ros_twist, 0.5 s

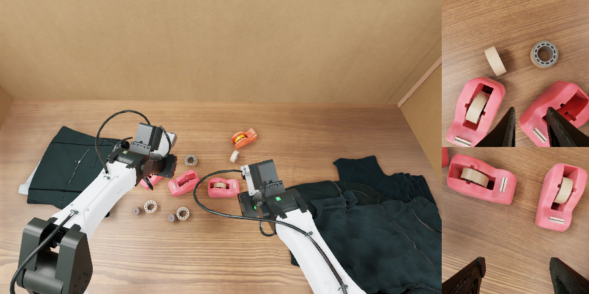R 325 -152 129, 37 12 -92, 29 -96 -1, 57. L 449 102 107, 42 -22 -88, -27 -96 11, 28. Camera 68 -48 889, 49 -1 -87, 0 -100 2

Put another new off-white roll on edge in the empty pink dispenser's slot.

right_twist: {linear: {x: 0.000, y: 0.000, z: 0.000}, angular: {x: 0.00, y: 0.00, z: 0.00}}
right_gripper: {position: 0.058}
left_twist: {linear: {x: 0.071, y: 0.004, z: -0.049}, angular: {x: 0.08, y: 0.15, z: 0.53}}
left_gripper: {position: 0.028}
